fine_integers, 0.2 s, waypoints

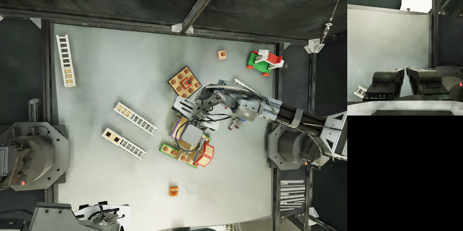R 90 3 63, -47 18 -86, -46 -89 6, 49. L -114 274 176, -28 17 -94, -1 98 18, 2. Camera 144 198 711, -3 -24 -97, 1 -97 24
8977,267,6306,-28801,7276,7946,4887,-11358,27403,17639,490,-28442,-2582,235

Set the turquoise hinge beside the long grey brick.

10442,517,11287,-28524,7045,7860,5012,-10876,21692,16617,2223,-24621,-2674,0
